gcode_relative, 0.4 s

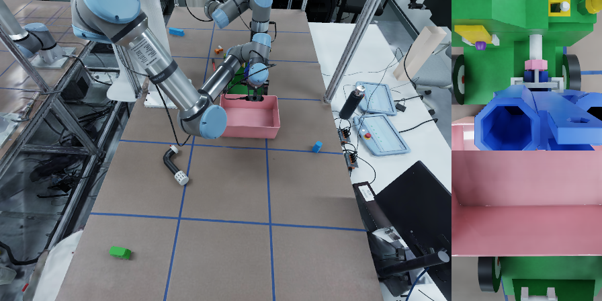R 513 -139 205, 2 68 -73, -100 2 0, 49. L 513 -99 308, 0 1 -100, 100 -2 0, 14. Camera 420 -1132 1012, -3 57 -82, 100 5 0

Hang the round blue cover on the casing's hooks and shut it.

T1 G91 G1 X0.1 Y0.3 Z0.2 A0.0 B0.0 C0.0 S8.4
T2 G91 G1 X-0.4 Y0.3 Z-3.9 A0.0 B0.0 C0.0 S0.2
